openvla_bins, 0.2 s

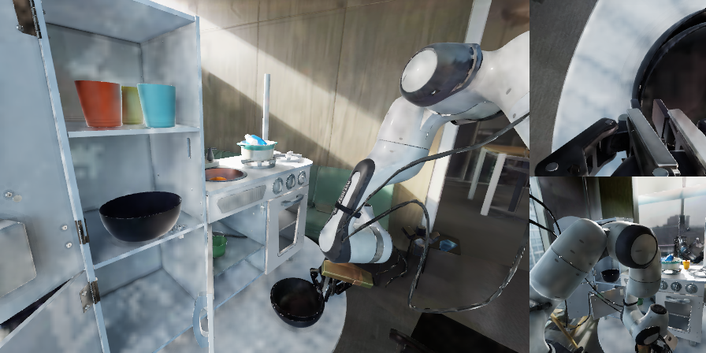R 191 392 754, -22 93 28, -96 -25 8, 18. Camera 643, 4 -96 -27

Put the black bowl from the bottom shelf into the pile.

130 120 125 128 128 128 51
